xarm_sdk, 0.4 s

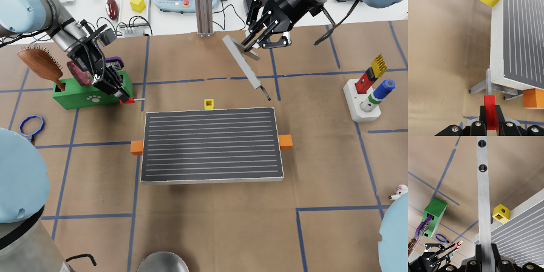R 655 -104 322, -10 63 -77, -81 -50 -30, 14. L 615 238 188, -47 -51 -72, -82 -6 57, 13. Camera 203 -18 813, 41 4 -91, -2 -100 -6
right.set_servo_cartesian([655.2, -104.1, 321.7, -158.5, 34.3, -45.9])
right.set_gripper_position(137)
left.set_servo_cartesian([615.4, 238.0, 188.2, 141.7, -22.9, -69.1])
left.set_gripper_position(131)

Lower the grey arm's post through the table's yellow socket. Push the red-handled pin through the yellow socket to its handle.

right.set_servo_cartesian([598.2, -21.5, 381.4, -174.9, 68.5, -84.0])
right.set_gripper_position(0)
left.set_servo_cartesian([610.1, 97.2, 162.9, 131.5, -20.4, -68.7])
left.set_gripper_position(0)
